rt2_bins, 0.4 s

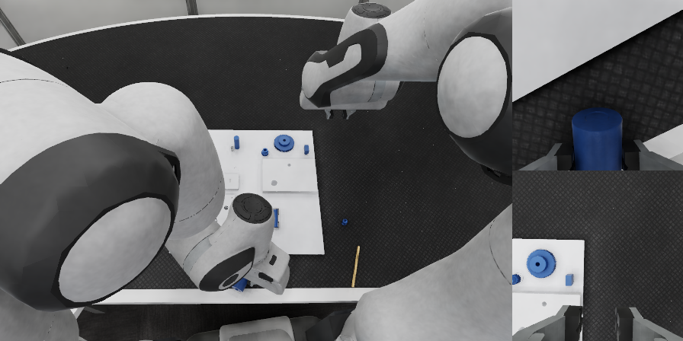R 500 -270 171, -1 0 -100, -15 -99 0, 25. L 172 16 22, -17 11 -98, -56 -83 0, 31. Camera -11 13 809, 51 -8 -86, -14 -99 0

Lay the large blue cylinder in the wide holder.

0 128 128 128 128 128 128 169 128 128 138 128 128 128 189
